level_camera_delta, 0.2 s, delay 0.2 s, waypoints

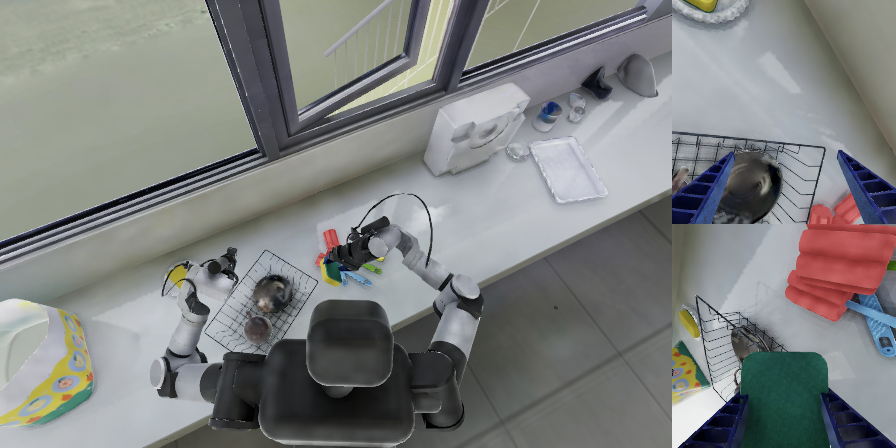R -44 1187 405, -65 76 3, 75 64 -18, 57. L -391 1131 382, -16 87 46, 26 -42 87, 94. Camera 1326, -2 90 44, 100 2 0

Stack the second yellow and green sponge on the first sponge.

R420480540459533530488 L600450510505489459501
